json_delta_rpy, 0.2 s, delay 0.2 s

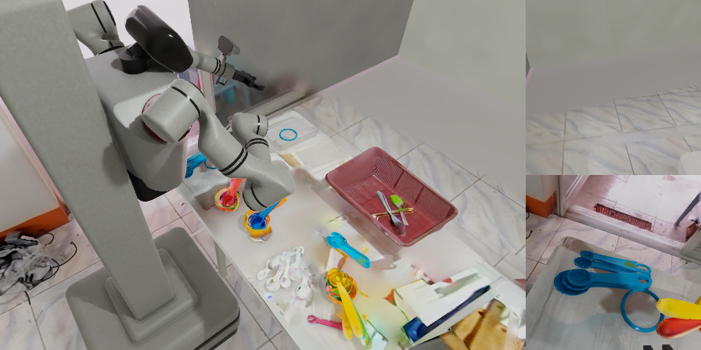R 207 -4 87, 2 57 -82, 94 28 21, 10. L 521 240 129, 80 -11 -59, -14 -99 -1, 63. Camera -220 -798 966, 41 55 -73, 80 -60 0

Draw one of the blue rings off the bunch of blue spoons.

{"right": {"position": {"x": -8.1, "y": 8.8, "z": -4.4}, "rotation": {"roll": 5.4, "pitch": 3.9, "yaw": -4.5}, "grip": 0.31}}
